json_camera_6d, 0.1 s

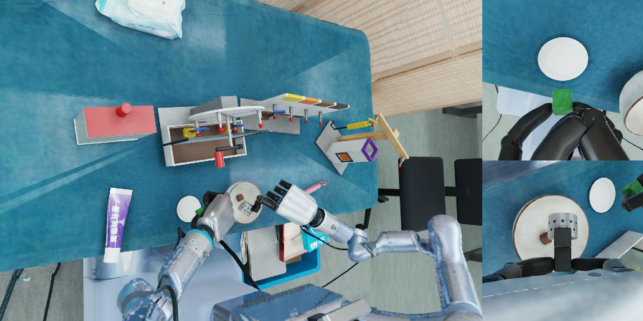R 52 99 857, -85 -2 52, -48 -34 -81, 17, tips -6 99 109, -24 113 138, -25 80 84, -39 82 69, -57 80 61. L -94 131 795, -40 33 85, 77 -37 51, 17, tips 24 95 110, 55 110 137, 46 80 85, 53 84 62, 67 80 48. Camera 797, 55 -5 -83
{"right": {"position": [0.052, 0.099, 0.857], "rotation": [-0.194, 0.939, -0.283, -0.482, -0.343, -0.806], "gripper": 0.017, "thumb": [-0.006, 0.099, 0.109], "index": [-0.024, 0.113, 0.138], "middle": [-0.025, 0.080, 0.084], "ring": [-0.039, 0.082, 0.069], "little": [-0.057, 0.080, 0.061]}, "left": {"position": [-0.094, 0.131, 0.795], "rotation": [-0.487, -0.866, 0.109, 0.775, -0.372, 0.512], "gripper": 0.017, "thumb": [0.024, 0.095, 0.110], "index": [0.055, 0.110, 0.137], "middle": [0.046, 0.080, 0.085], "ring": [0.053, 0.084, 0.062], "little": [0.067, 0.080, 0.048]}}

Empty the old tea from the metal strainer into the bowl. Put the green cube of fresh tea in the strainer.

{"right": {"position": [0.055, 0.099, 0.849], "rotation": [-0.246, 0.960, -0.131, -0.507, -0.243, -0.827], "gripper": 0.000, "thumb": [-0.006, 0.099, 0.109], "index": [-0.024, 0.113, 0.138], "middle": [-0.025, 0.080, 0.084], "ring": [-0.039, 0.082, 0.069], "little": [-0.057, 0.080, 0.061]}, "left": {"position": [-0.093, 0.131, 0.795], "rotation": [-0.487, -0.867, 0.108, 0.775, -0.372, 0.511], "gripper": 0.000, "thumb": [0.024, 0.095, 0.110], "index": [0.055, 0.110, 0.137], "middle": [0.046, 0.080, 0.085], "ring": [0.053, 0.084, 0.062], "little": [0.067, 0.080, 0.048]}}
